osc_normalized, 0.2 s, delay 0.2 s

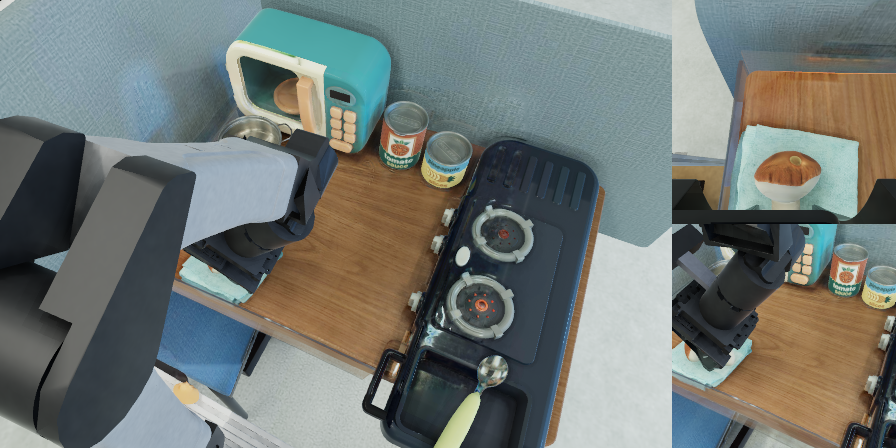R 249 80 20, -3 61 -79, 100 4 0, 46. Camera 37 -150 607, 47 21 -86, 41 -91 0

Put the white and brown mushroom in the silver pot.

[-0.001, 0.005, 0.004, 0.004, -0.002, 0.002, -0.08]
